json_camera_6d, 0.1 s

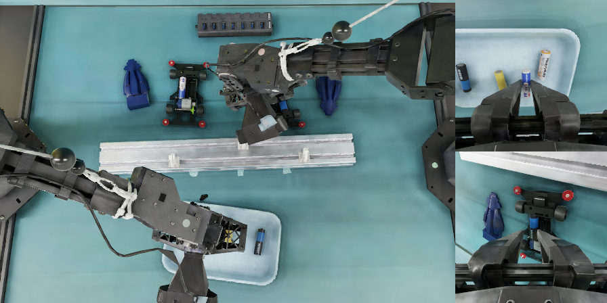R 105 -111 811, 48 15 86, -86 27 43, 21. L -42 154 737, 0 27 96, -99 -12 3, 11. Camera 792, 0 -27 -96
{"right": {"position": [0.105, -0.111, 0.811], "rotation": [0.171, 0.950, -0.263, -0.858, 0.275, 0.434], "gripper": 0.021}, "left": {"position": [-0.042, 0.154, 0.737], "rotation": [-0.124, 0.956, -0.267, -0.992, -0.119, 0.035], "gripper": 0.011}}

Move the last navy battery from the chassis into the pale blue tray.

{"right": {"position": [0.107, -0.108, 0.816], "rotation": [0.187, 0.946, -0.264, -0.860, 0.288, 0.422], "gripper": 0.022}, "left": {"position": [-0.043, 0.154, 0.744], "rotation": [-0.125, 0.956, -0.266, -0.992, -0.121, 0.034], "gripper": 0.000}}
